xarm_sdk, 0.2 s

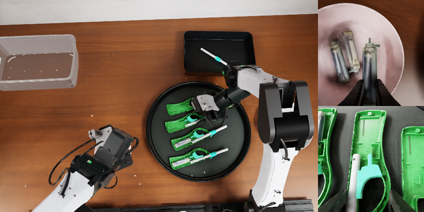R 323 -117 21, -22 68 -70, 95 31 0, 42. L 189 151 71, 36 -6 -93, 30 -94 18, 14. Camera 21 28 897, 37 -1 -93, -4 -100 0
right.set_servo_cartesian([323.4, -116.7, 21.1, -179.9, -45.9, 107.7])
right.set_gripper_position(381)
left.set_servo_cartesian([189.1, 151.1, 71.3, 169.2, -18.3, 21.4])
left.set_gripper_position(123)

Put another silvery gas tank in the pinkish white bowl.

right.set_gripper_position(354)
left.set_servo_cartesian([204.5, 148.9, 55.3, 177.9, -16.5, 31.1])
left.set_gripper_position(0)
